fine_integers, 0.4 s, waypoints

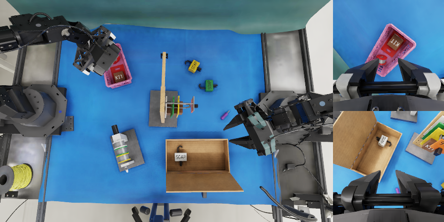R -86 -210 180, -21 61 -76, 88 45 12, 33. L 162 191 130, 1 -25 -97, -80 57 -16, 42. Camera -132 -15 771, 19 0 -98, 2 -100 1
-8611,-21032,17981,-12789,-21939,-6092,3281,16168,19099,13008,13608,-26963,3499,4249

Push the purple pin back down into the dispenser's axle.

-5376,-21871,10010,-13265,-27309,-2554,3170,5108,17411,18731,15739,-21585,7549,4212
